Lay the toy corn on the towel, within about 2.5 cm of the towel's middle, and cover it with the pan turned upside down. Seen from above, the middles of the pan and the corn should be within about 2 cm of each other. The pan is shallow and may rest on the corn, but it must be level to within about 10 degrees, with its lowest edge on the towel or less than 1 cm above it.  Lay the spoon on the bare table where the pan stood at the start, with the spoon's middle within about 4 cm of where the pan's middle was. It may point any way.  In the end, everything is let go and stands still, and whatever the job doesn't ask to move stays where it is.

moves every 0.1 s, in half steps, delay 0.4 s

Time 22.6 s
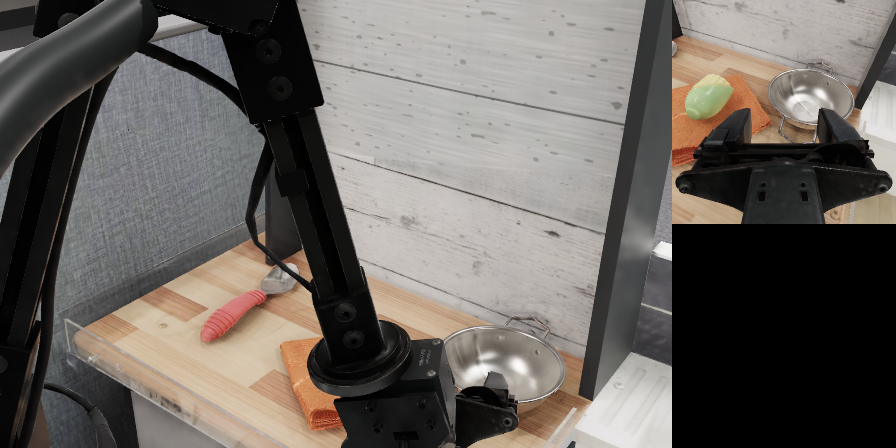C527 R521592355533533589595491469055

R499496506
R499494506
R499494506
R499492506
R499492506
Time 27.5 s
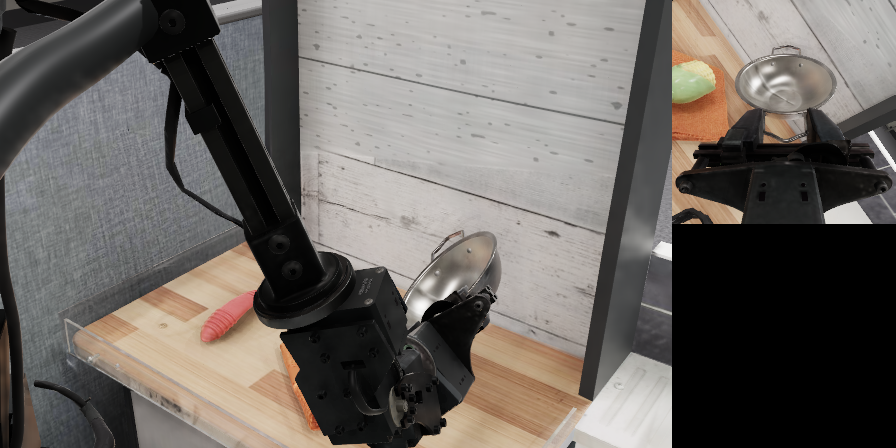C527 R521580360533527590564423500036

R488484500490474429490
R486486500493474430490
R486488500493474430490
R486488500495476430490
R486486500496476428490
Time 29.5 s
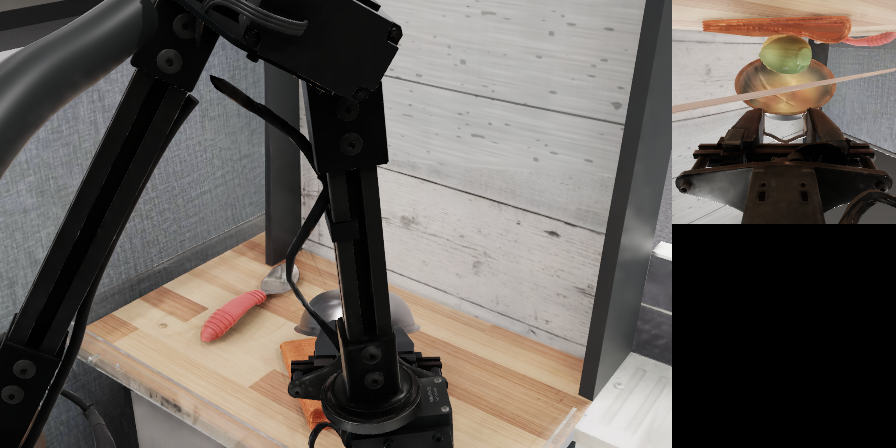C527 R505583364497511599400503497036

hold
hold
hold
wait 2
R500506500498502500506
R500512502
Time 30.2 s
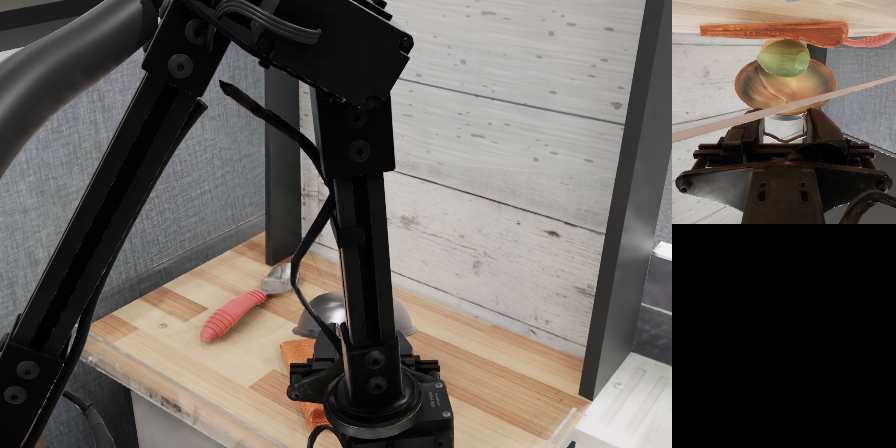C527 R504584364496510599400503496036

R500528500490500502500
R500542500480498501500
R497542494468498501500
R492542491458498503500
R494542491456500501500
R498536490457500497500
R498530490463500498500
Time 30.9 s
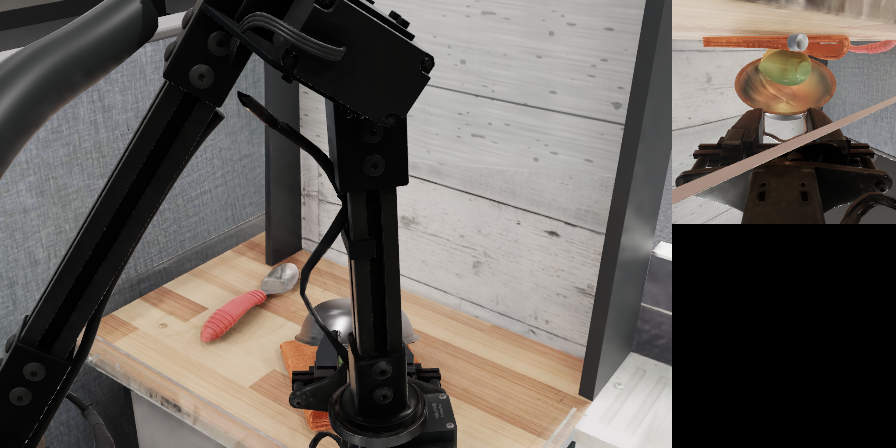C527 R505586364497512599400503497037

R499524492469502499500
R499520492478502500500
R499516492486500500500
R499516492488502500500
R499516492488502502500
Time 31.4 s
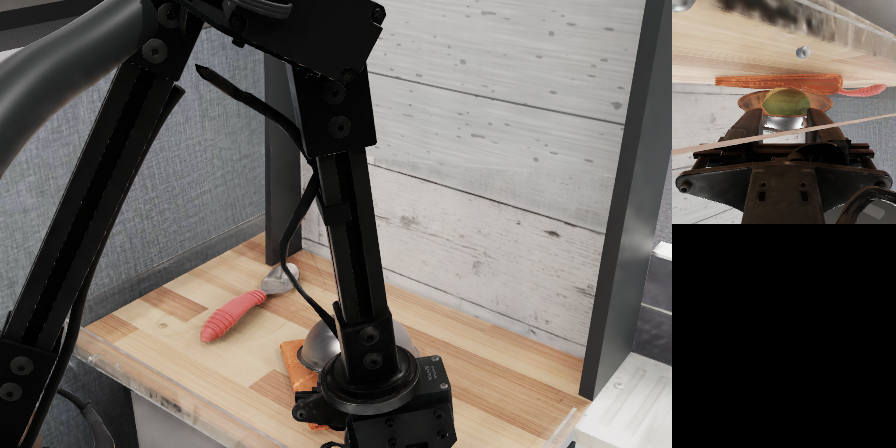C527 R505592364497537593400503495037

R499516492488502500500
R499516492488502500500
R499512494490500502500
R499506496
hold
hold
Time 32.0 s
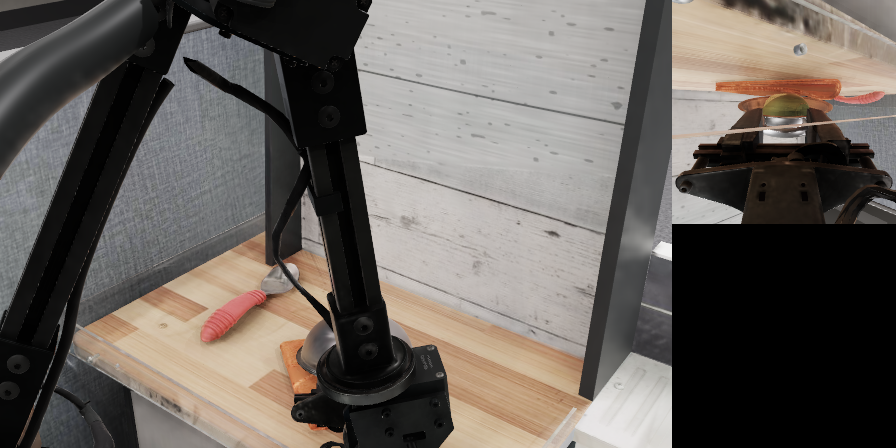C527 R505593364497541591400503495037

hold
R500500500500500500514
R502500500500500500514
R500498500500500500509
R502498500
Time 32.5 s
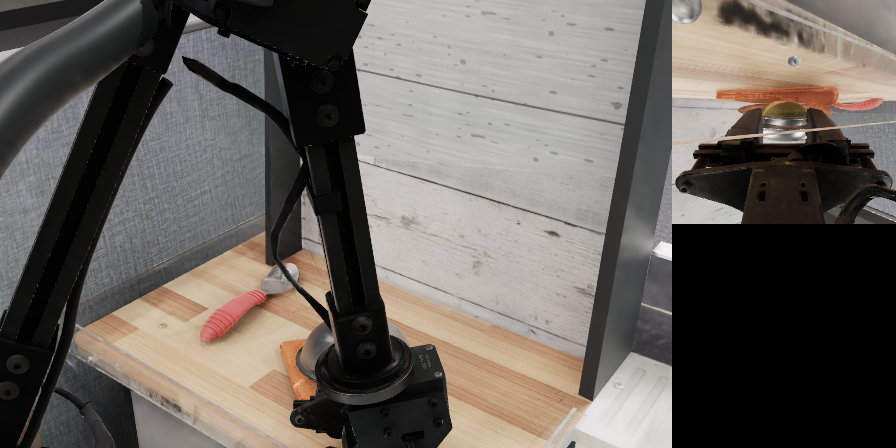C527 R505594364497543590400502496037

R504488489502502500500
R504478477504502499500
R503458469
R508442460506504499500
R509432468508504497500
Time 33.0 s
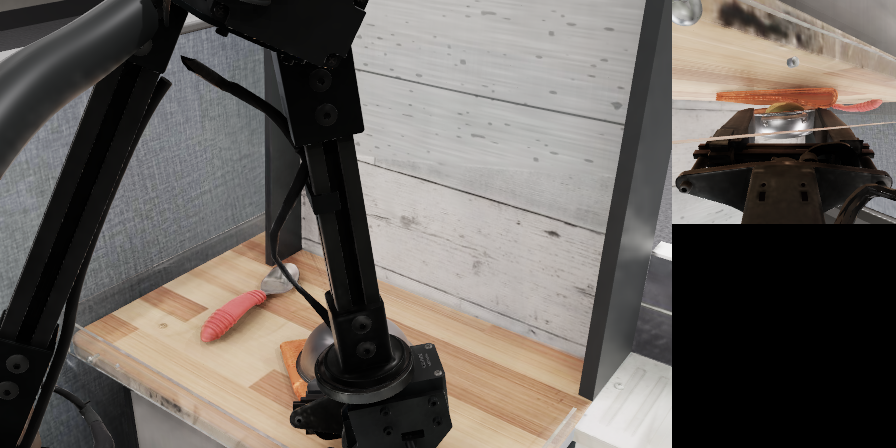C527 R504594363496544590400502495050

R508430476506504497500
R502440488508500497500
R501452494508498497500
R500468500508498499500
R498478502510498498500
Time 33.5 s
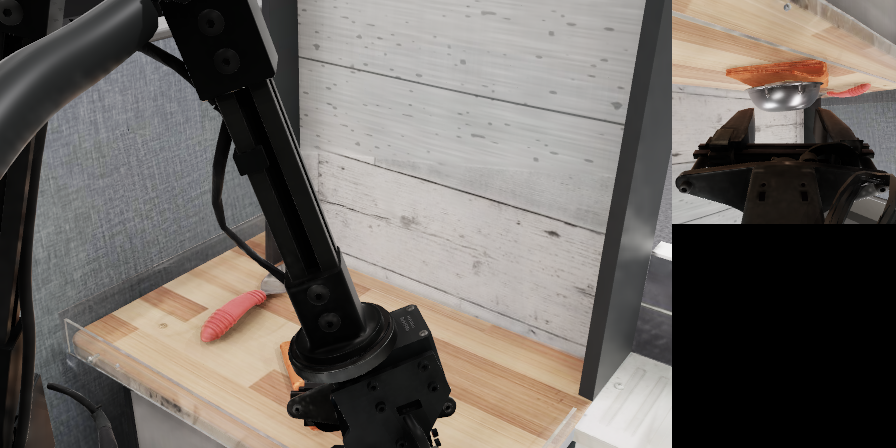C527 R505586356497548588400501496050

R496484503511498502500
R496484503511498502500
R497484505511496502500
R495486505511496502500
R498492502506500501500
